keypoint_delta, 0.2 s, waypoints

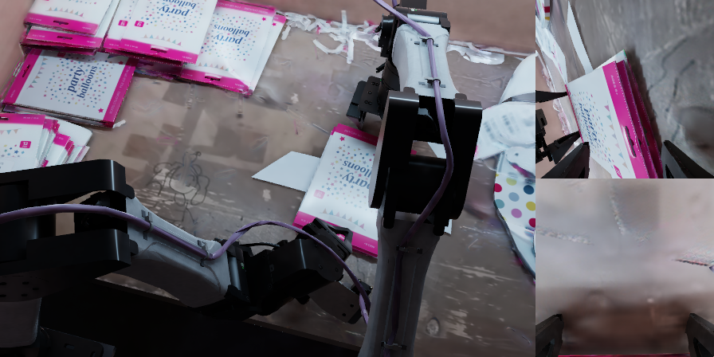R 199 819 533, 2 100 1, 93 -1 -36, 78. L 100 791 313, 58 59 55, -45 80 -39, 46. Camera 833, 0 88 47, 100 0 0

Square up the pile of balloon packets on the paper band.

R495498489492499497500501493 L499505501495506499501499503
